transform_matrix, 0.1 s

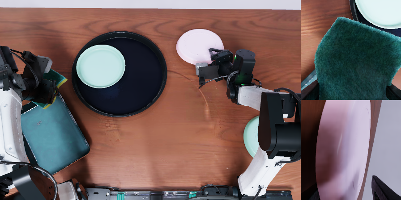R 503 -208 57, 81 32 -50, 46 18 87, 47. L 321 343 169, 39 -9 -92, -21 -98 1, 56. Camera 25 41 893, 34 -2 -94, 0 -100 2
right matrix: -0.363 0.464 0.808 0.503 0.932 0.176 0.317 -0.208 0.005 0.868 -0.496 0.057; gripper: 0.047
left matrix: 0.897 -0.206 0.390 0.321 -0.186 -0.979 -0.087 0.343 0.400 0.006 -0.917 0.169; gripper: 0.056

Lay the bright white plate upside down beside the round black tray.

right matrix: -0.371 0.478 0.796 0.506 0.928 0.210 0.306 -0.211 -0.021 0.853 -0.522 0.059; gripper: 0.048
left matrix: 0.898 -0.206 0.389 0.321 -0.186 -0.979 -0.088 0.343 0.399 0.006 -0.917 0.169; gripper: 0.018
